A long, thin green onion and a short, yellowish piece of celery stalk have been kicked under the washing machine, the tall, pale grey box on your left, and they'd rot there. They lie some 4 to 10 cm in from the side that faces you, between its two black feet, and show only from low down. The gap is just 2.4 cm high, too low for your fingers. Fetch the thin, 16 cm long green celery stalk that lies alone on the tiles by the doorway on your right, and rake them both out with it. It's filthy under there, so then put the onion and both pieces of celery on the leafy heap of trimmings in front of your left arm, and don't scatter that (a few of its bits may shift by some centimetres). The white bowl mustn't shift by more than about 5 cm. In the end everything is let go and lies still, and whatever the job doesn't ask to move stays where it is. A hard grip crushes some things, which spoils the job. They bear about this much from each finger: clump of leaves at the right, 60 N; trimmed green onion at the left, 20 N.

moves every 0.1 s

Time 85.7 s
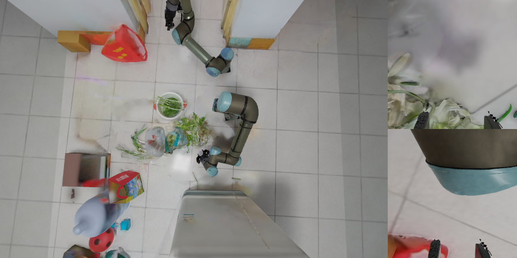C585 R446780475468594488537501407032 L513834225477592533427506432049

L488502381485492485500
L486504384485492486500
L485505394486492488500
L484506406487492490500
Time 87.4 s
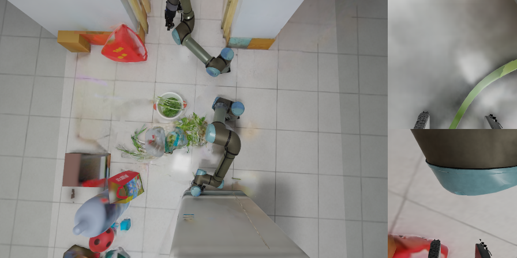C585 R446780475468594488537501407032 L502861159500600500442500419049

L500500501
hold
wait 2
L499500502500500500480
L497499503500500500480
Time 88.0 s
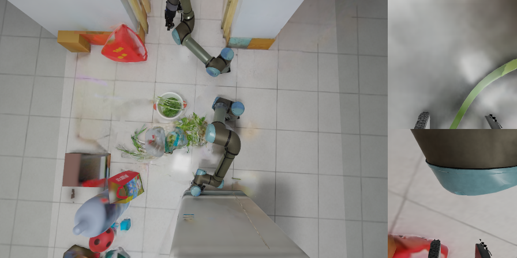C585 R446780475468594488537501407032 L502861159500600500442500419041

L497499502500500500471
L498499500500500500487
L500499499500500500484
L501499498500500500493
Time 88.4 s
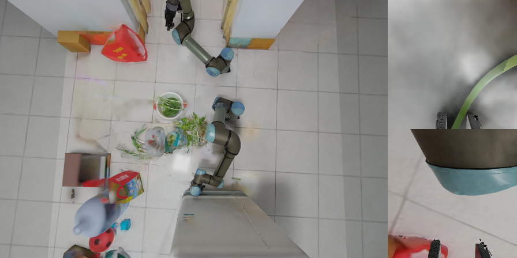C585 R446780475468594488537501407032 L502861160500600500442500419016

L501500498500500500487
L502500498500500500493
L502501498500500500491
L502501498
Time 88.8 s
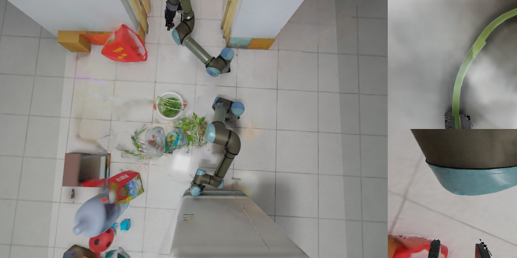C585 R446780475468594488537501407032 L502861159500600500442500419006

hold
hold
L501500505
L501500511
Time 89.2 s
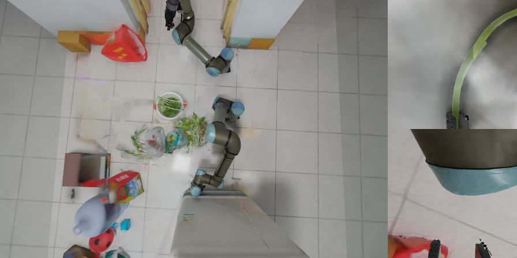C585 R446780475468594488537501407032 L502861160500600501442501419004

L501500514
L499499514
L499499515
L499498515
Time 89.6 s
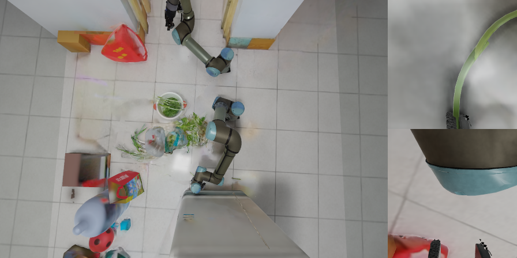C585 R446780475468594488537501407032 L502861165500600501442501419004

L499498514
L499498515
L499499514
L500499514
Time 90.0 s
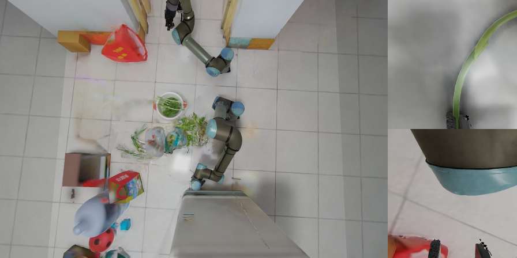C585 R446780475468594488537501407032 L502861170500600501442501419004

L500499514
L500498514
L499497514
L499496515
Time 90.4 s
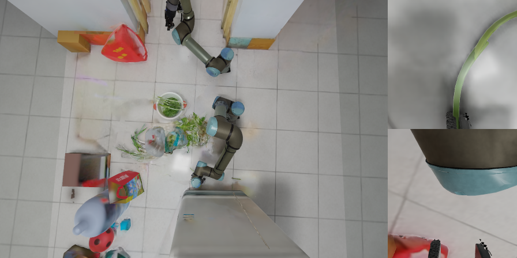C585 R446780475468594488537501407032 L503861175500600501442501419004

L499495516
L500478520
L502463525
L504455538
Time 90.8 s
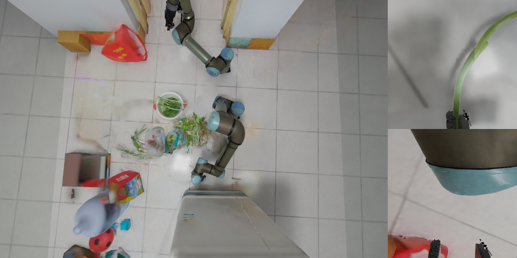C585 R446780475468594488537501407032 L503852183500600501442501419004

L505460548
L505462554
L506463554
L505467547
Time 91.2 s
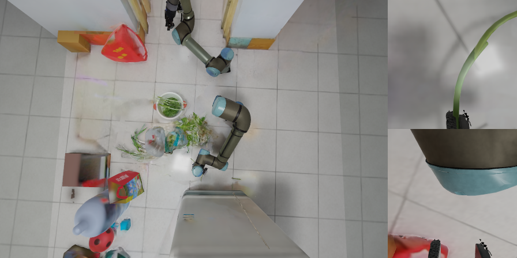C585 R446780475468594488537501407032 L505838202500600500442501419004

L505472541
L502484523
L501493511
hold
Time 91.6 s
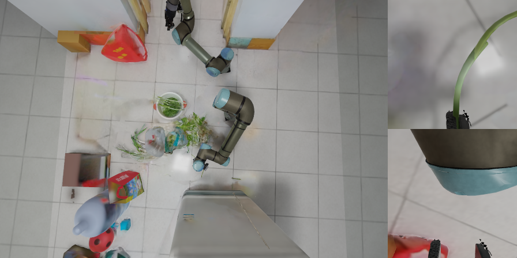C585 R446780475468594488537501407032 L506833210500600500442500419004

hold
L493501510
L478504536
L461506573
L453509606
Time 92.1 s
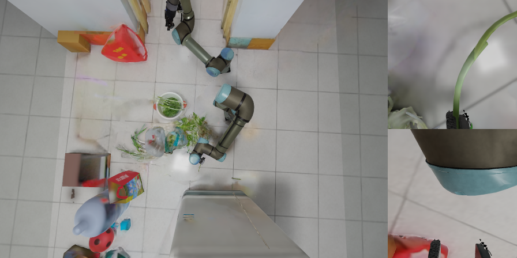C585 R446780475468594488537501407032 L498835226500600501442501419004

L457512626
L469514631
L483514624
L495512601
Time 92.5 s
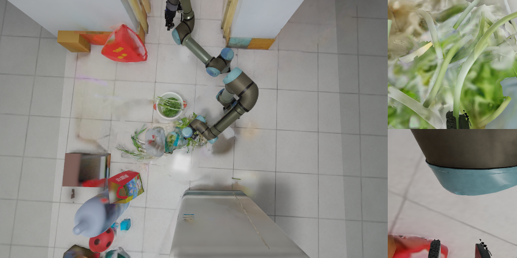C585 R446780475468594488537501407032 L488839271500600500442501419004

L500508566
L501503530
L500500507
hold
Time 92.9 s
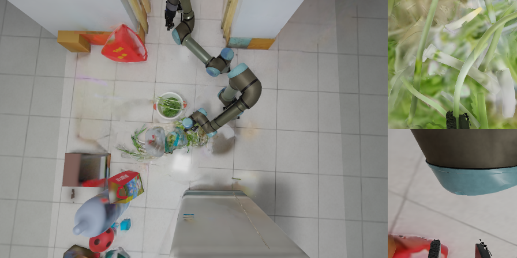C585 R446780475468594488537501407032 L488841283500600500442500419004

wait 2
L500506500
L500516500
L500521500
L500514500
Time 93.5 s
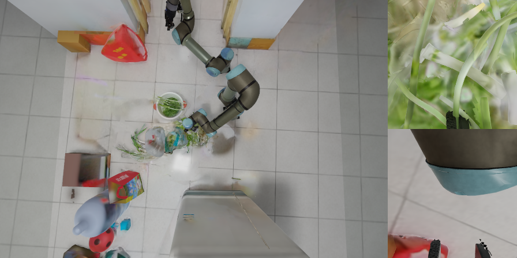C585 R446780475468594488537501407032 L488845283500600500442500419004

L500505500
hold
hold
hold
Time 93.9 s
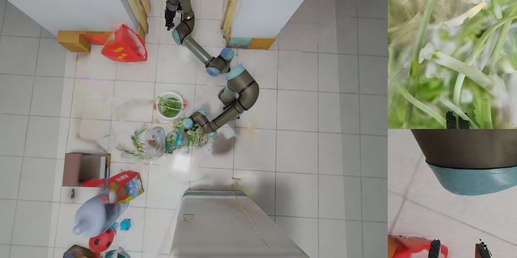C585 R446780475468594488537501407032 L488846283500600500442500419004

hold
hold
hold
L500499500500500500523
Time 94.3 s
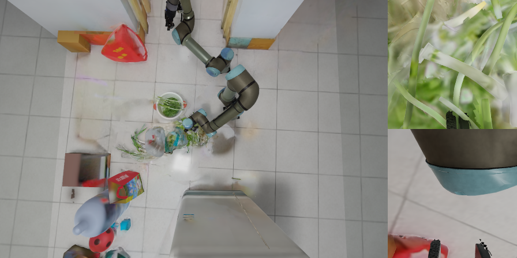C585 R446780475468594488537501407032 L488846283500600500442500419004

L500499500500500500523
L500498500500500500522
L500497500500500500509
L501486499500500500519
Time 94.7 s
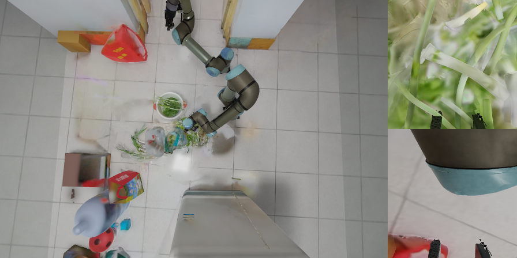C585 R446780475468594488537501407032 L488846284500600501442501419027

L501475497500500500519
L506469491499500501519
L511472486499500501510
L510483488
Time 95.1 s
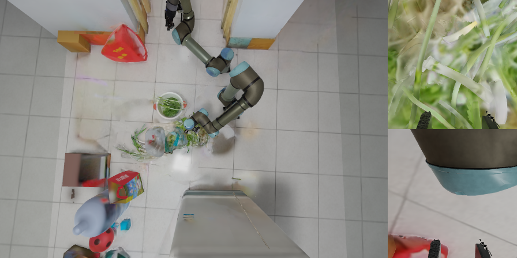C585 R446780475468594488537501407032 L490837281500600500442500419046

L505493495
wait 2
L500499494
L500498479500498500500
L502497456500496500500
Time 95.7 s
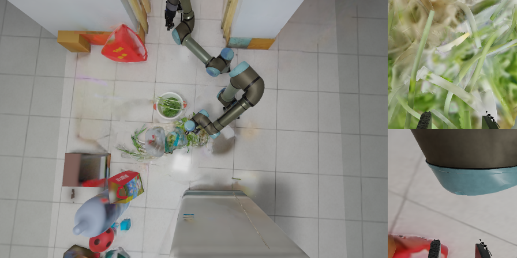C585 R446780475468594488537501407032 L491835275500600500443500418046

L507496432500494500500
L515496412500492500500
L527495394500491500500
L542496381500489500500
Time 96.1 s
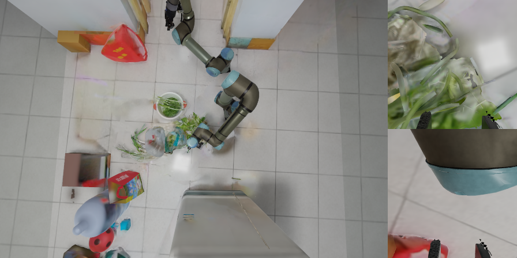C585 R446780475468594488537501407032 L498834243500600500452500413046

L560497375500489500500
L579500373500488500500
L596501377500488500500
L567502423500492500500
